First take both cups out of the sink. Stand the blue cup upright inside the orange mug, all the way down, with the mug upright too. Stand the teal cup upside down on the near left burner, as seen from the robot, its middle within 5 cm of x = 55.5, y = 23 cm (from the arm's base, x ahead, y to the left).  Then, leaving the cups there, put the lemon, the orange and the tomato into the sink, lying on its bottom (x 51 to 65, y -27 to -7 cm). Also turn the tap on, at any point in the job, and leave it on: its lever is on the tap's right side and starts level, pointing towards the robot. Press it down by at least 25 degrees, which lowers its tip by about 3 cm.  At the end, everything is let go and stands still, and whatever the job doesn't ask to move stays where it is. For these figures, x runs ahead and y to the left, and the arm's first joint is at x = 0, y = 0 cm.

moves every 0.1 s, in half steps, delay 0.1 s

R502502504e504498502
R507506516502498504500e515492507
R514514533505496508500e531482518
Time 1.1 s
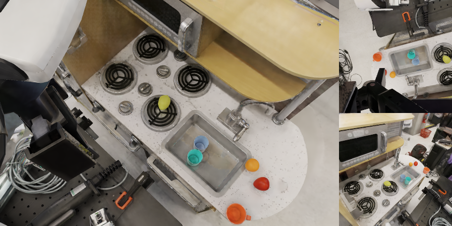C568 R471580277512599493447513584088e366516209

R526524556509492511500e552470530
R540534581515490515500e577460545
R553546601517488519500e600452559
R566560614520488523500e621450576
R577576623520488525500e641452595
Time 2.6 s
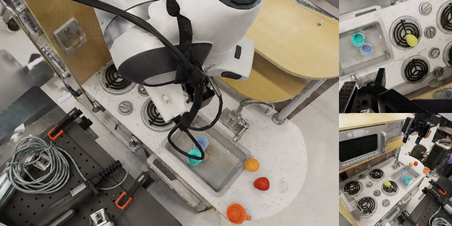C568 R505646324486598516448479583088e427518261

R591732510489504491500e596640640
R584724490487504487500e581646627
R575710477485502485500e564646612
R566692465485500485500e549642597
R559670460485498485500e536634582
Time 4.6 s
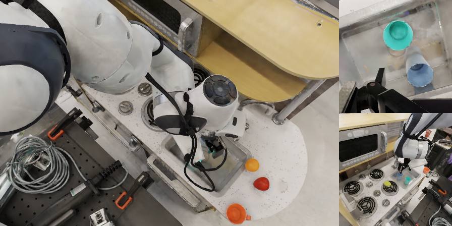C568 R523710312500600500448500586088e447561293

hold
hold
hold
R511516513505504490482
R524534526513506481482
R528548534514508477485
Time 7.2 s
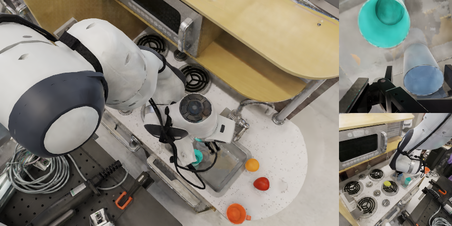C568 R530728319518598509453501588070e453578293

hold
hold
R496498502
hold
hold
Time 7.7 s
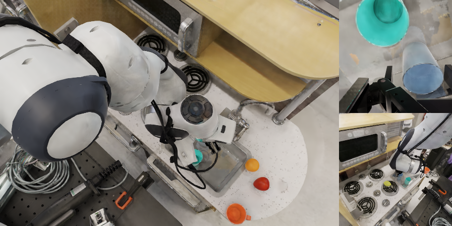C568 R530728319518598510453500588070e454578292

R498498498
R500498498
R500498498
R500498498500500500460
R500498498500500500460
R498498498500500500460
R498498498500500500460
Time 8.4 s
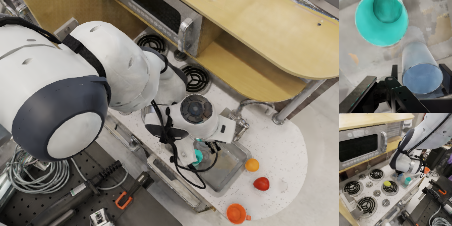C568 R530728319518598510453500588048e454578292

R498498496500500500460
R498498496500500500460
R498498496500500500460
R496498496
R496498498
R496498498
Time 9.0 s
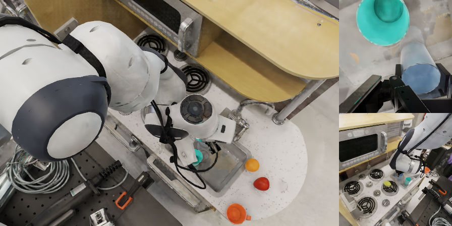C568 R530728319519598510453500588048e454577292

hold
R498454496
R501408492500504502490
R508382471500510502490
R511370449498518502490
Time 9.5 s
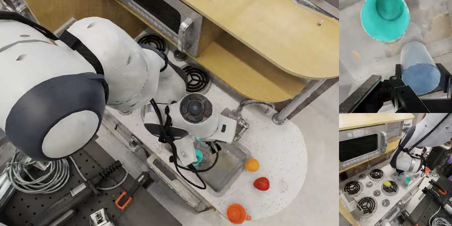C568 R531721318520597510454500589048e453572291

R507396427498526504490
R502426414498530506490
R500450410499534508490
R504468410499536508490
R510474411500536506490
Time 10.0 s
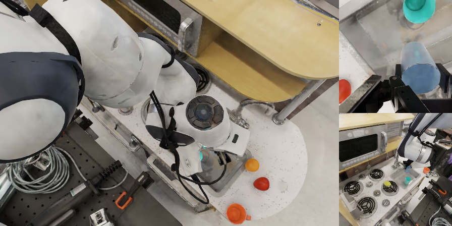C568 R535706305522597506466501594048e452559288

R516474413502538506490
R514480437502530506490
R518478437504530504490
R520476437504532504490
R523474426504536504490
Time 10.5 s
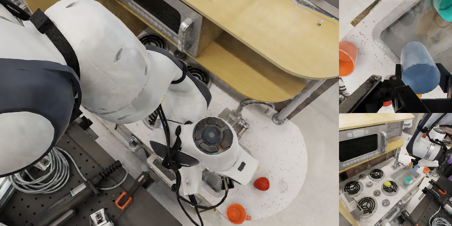C568 R538703287522598502485502599048e453555284

R520476442502530504490
R520476440504530504490
R522474438504532504490
R524474434504534504490
R522476442504530504490
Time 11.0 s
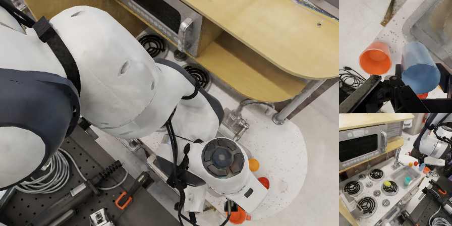C568 R541700272522598497503502600048e454553281

R521480452504526504490
R517482463504524502490
R516486471504522502490
R515486479504518502490
R515488485504516502490
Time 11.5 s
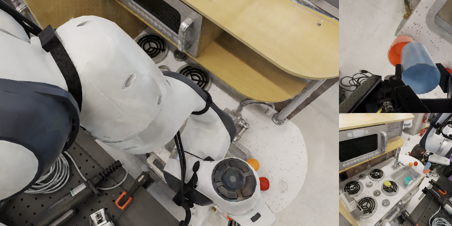C568 R544698262521598495515502599048e456553279

R515488489504514502490
R515490491504514502490
R515490491504512502490
R515490491504512502490
R516490493504512504490
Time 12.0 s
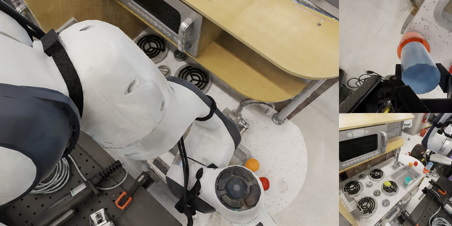C568 R545697258521598494520502598048e456553278

R514492497504510504490
R514492503504508502490
R515492509504506502490
R513492511504506502490
R513492513504506502490
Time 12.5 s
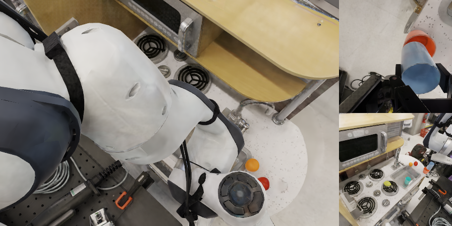C568 R545697257520598494522502598048e457552278

R513492513504506502490
R515492511
R515494509
R510496505
R504500504
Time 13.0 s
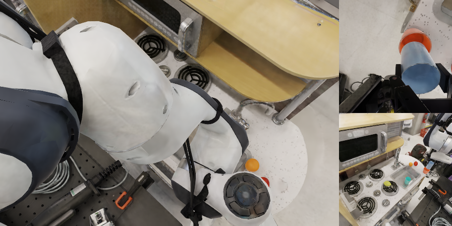C568 R546696258520598496525499597048e456552278

hold
R498504498
R498506496
R500506494
R500506494
R500504494
R500504496
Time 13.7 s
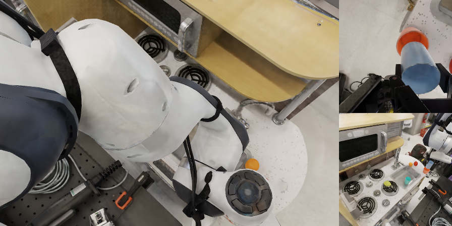C568 R546696258520598496525500597048e456552278

R500504498
hold
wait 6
R506516504
R510532505
R508532505
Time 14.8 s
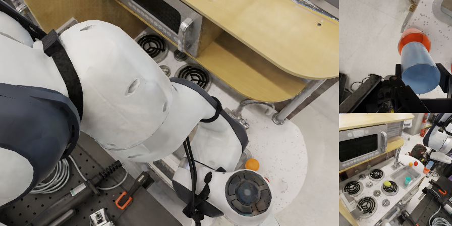C568 R546697258519598495524500597048e457554279

R508540505
R510540503
R510532501
R512530499
R510526499
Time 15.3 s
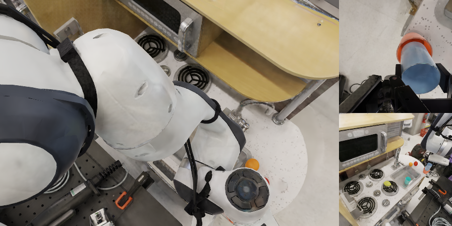C568 R546703259518598494523502597048e458558280

R510524501
R508524501
R506524500
R504520500
R504516500
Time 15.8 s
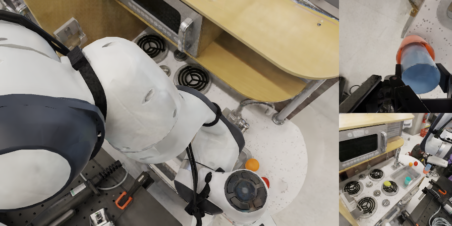C568 R546706259518598494524502597048e460560279

R502514498
R502510500
R504508500
R504506500
R506504500
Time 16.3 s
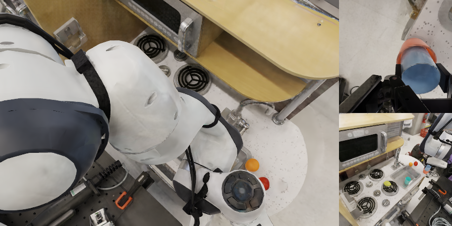C568 R546707259518598494525502597048e460561279

R506504500
R506504498
R504504498
R504502498
hold
hold
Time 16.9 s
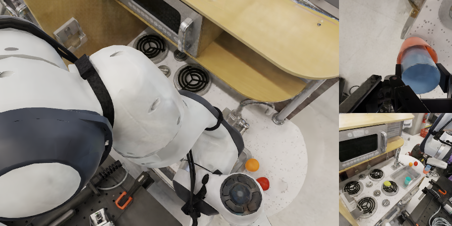C568 R547708258519598495525500597048e461562278

hold
hold
hold
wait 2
R498500498498500500522
R498500498498500500522
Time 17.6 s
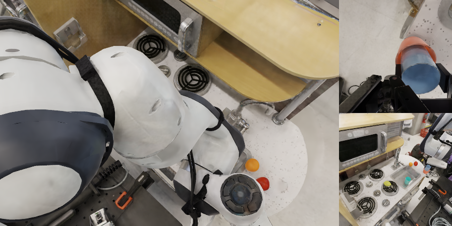C568 R547708259520598495525500597048e461562278

R498500500498500500522
R498500500498500500515
R498500498498500500506
hold
hold
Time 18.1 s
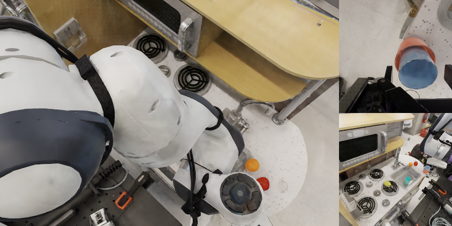C568 R547708259520598495524500597071e461562278

R500498496
hold
hold
hold
hold
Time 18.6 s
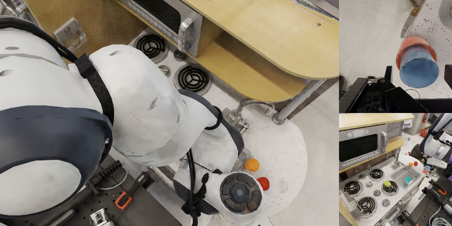C568 R547708259520598494524501597071e460561279

R489474513500496502500
R482448525500492502500
R465454548502484504500
R445466572502478506500
R435482579505476508500
R429494581503470508500
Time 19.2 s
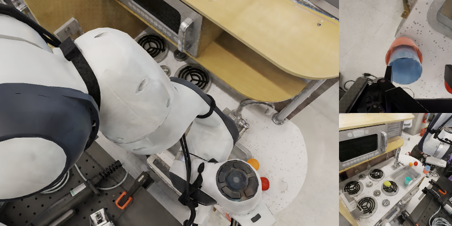C568 R544704267520598495517502599071e457559282

R431500581503468508500
R435502577502468506500
R437500578502466506500
R439500578502466504500
R441498578502466504500
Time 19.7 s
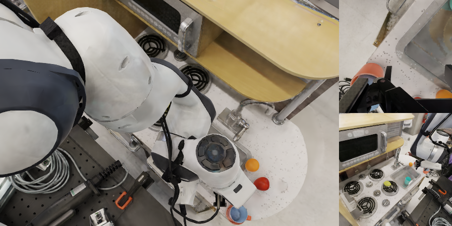C568 R533708282517599498500502600071e453558286

R441498580502466504500
R443496576502468504500
R449494568502470504500
R458492553502474504500
R467496538502480504500
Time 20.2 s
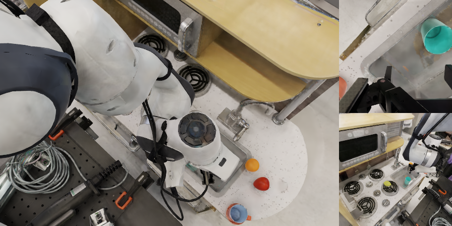C568 R524711296515599501483501599071e450558289

R474502528502484502500
R479504521502486502500
R483508517500486502500
R487510513500488502500
R491512511500490500500
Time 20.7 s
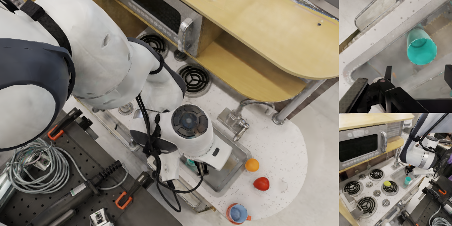C568 R520713300513599503478500597071e449558290

R493514513500490500500
R493514515502490500500
R497512516502490500500
R501508514502492500500
R505506512502494500500
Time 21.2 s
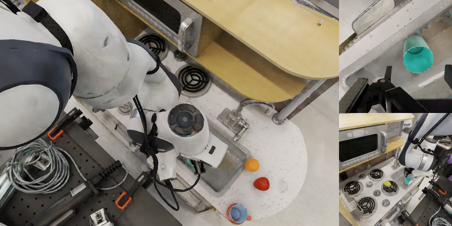C568 R518715301513599502475501597071e449559290

R509502509502494498500
R509502509502494498500
R509502509502494498500
R507502510502494500500
R507502508
R506502504
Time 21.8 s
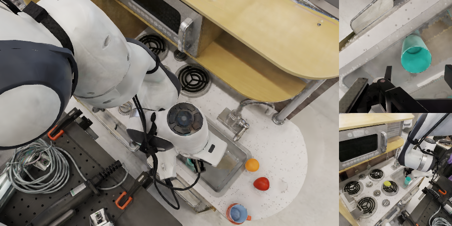C568 R518715302513599503473501596071e449559290

R506502500
hold
hold
hold
R496500502
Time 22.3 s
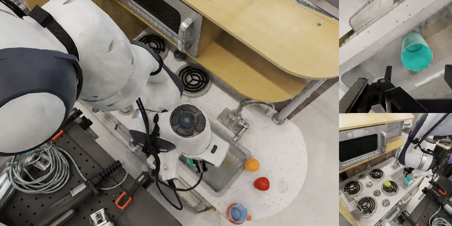C568 R519715302513599504473500596071e450560289

R496500502
hold
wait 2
R502518500
R504536502
R504536504
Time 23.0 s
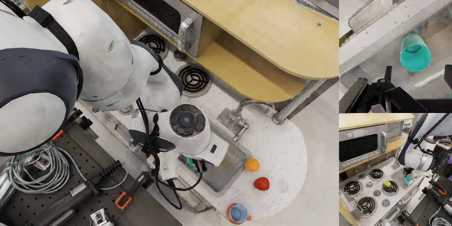C568 R519716302513599504472500596071e451561290

R506544504
R508544503
R510534503
R510532501
R508528501
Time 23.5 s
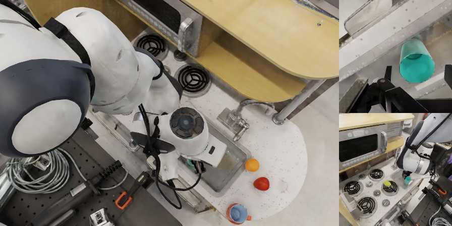C568 R519723302512599503472501596071e452566291

R506524502
R504522502
R504522500
R504518500
R502516498
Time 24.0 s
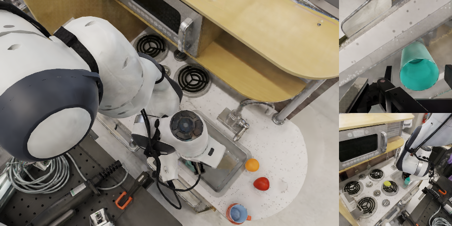C568 R519727302512599503472501596071e454570290

R500516498
R500510498
R502508500
R504504500
R504502500
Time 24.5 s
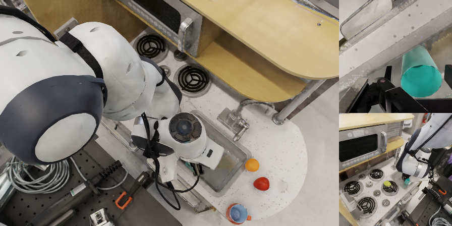C568 R518729302512599503472501596071e455571290

hold
hold
hold
hold
hold
hold
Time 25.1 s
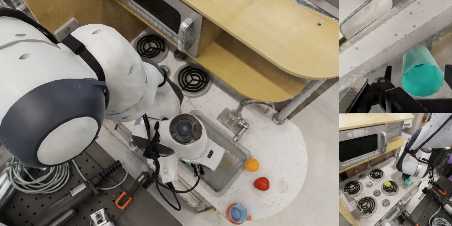C568 R519729302513599504473500596071e455572289

hold
hold
hold
hold
R500500500500500500460
R500500500500500500460
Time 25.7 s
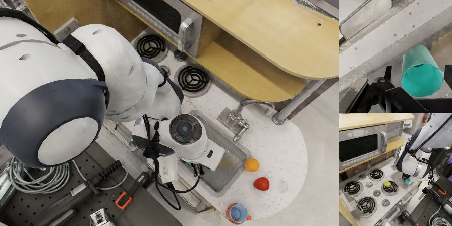C568 R519729302513599504473500596068e455572289

R500500500500500500460
R500500500500500500460
R500500500500500500460
R498500500500500500460
R500500500500500500460
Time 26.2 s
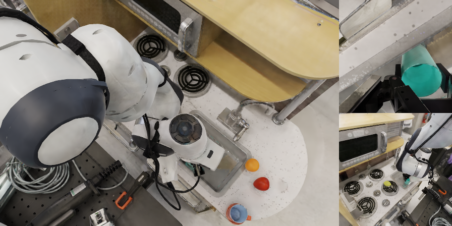C568 R519729302513599504473500596049e455572289

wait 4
R498484504502508506490
R498468506505514514490
R497470512508526526490
R495472516510536533490
R495474518511540537490
R493480519509542539490
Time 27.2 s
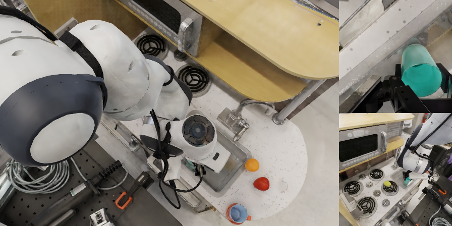C568 R519727304502600508486492599049e455571289

R491486515509542541490
R489490515507542542490
R491494511507542544490
R495498508507542544490
R496502506505542544490
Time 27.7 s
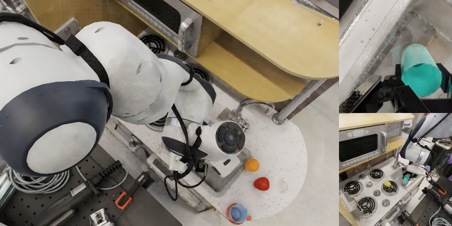C568 R518725308482596519513483598049e458571286

R496504506505542544490
R496506506503542544490
R495506508503542544490
R495504512505542544490
R493504515505542546490
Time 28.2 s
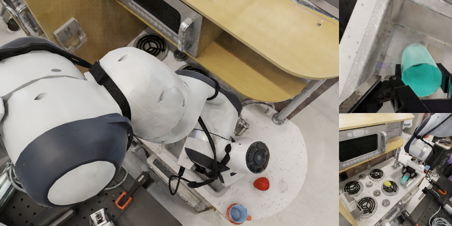C568 R518726310466589532540483590049e464577279

R493504519507544546490
R495502518507544546490
R493502519507544546490
R493502519507544548490
R493506517505536542490
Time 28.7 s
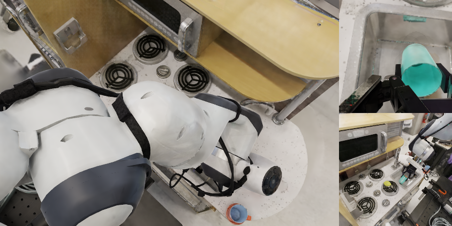C568 R519726313457577548565489575049e469584272

R493512513502526534490
R491516511500520528490
R489516511500518526490
R487512509498514524490
R488506505497510520490
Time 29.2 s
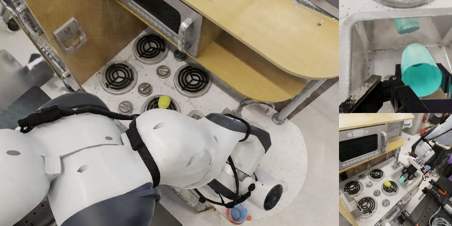C568 R519729315455569557575494566049e472591268

R488504501495506516490
R488502499495504512490
R486502499495502512490
R486502497495502512490
R486502497493502513490
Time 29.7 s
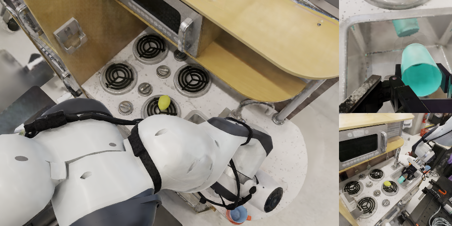C568 R519729316455568558576495565049e472593267

R486502495495502510490
R489502493495500508490
R493502490494498504490
R495502490
R497502492
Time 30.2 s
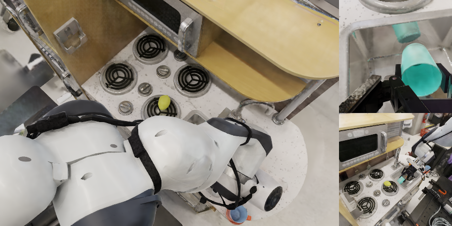C568 R518729316452566558577500564049e472594266

R500502494
R500502496
hold
hold
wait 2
R500502500500500500524
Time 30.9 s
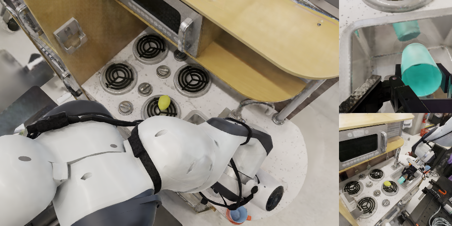C568 R518729316452567557577500564049e472594266

R498502500500500500524
R498502500500500500524
R500500502500502500517
R502496504502502500507
R504494506
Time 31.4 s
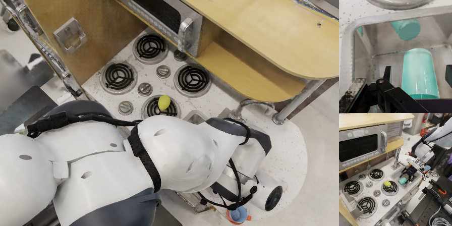C568 R517730315451567556576501565073e472594267

R504494506
R504494506
R504494504
R502494504
R502496504
R502496504
R502498502489502489500
R502500502477502480500
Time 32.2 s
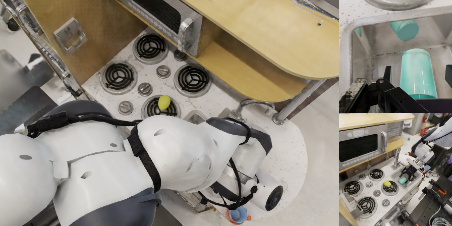C568 R518730315452568556577500564073e471593269

R498500500466500470500
R486496501458498469500
R482492495456498467500
R481490487454498467500
R481492481455500465500
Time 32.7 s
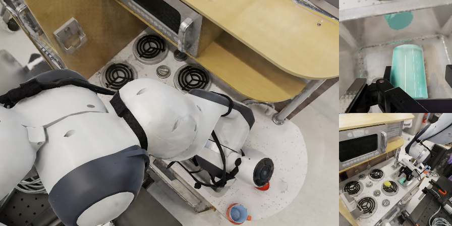C568 R520732318468586540577499564073e465586279

R484494475455500465500
R484496473455500465500
R486496473456500467500
R488498475456500467500
R492500476454498465500
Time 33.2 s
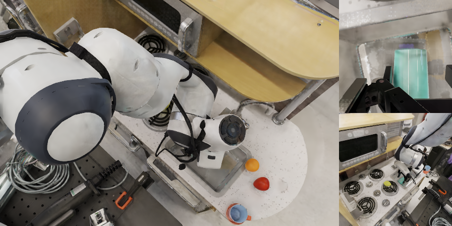C568 R519734318488598516578499563073e452582294

R496504476454496465500
R498512476453496463500
R502518476453496463500
R506520476453496463500
R508516477464494472500
